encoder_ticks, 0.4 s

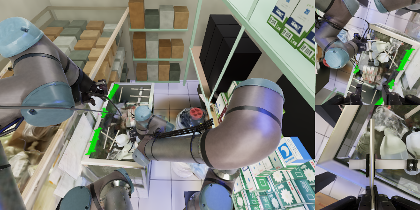R joints -31 -97 -131 -41 90 129, 330 24 35, 0 0 -100, 94 35 0, 6. L joints -61 -47 -99 -108 73 11, 279 172 483, 37 -13 -92, -24 94 -24, 36. Camera -110 -31 894, 66 -2 -75, -2 -100 1
1691,940,554,1584,3075,3511,6,1350,1515,917,817,2877,2169,36

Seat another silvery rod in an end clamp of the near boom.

1691,937,552,1585,3075,3511,0,1350,1515,917,817,2877,2169,36
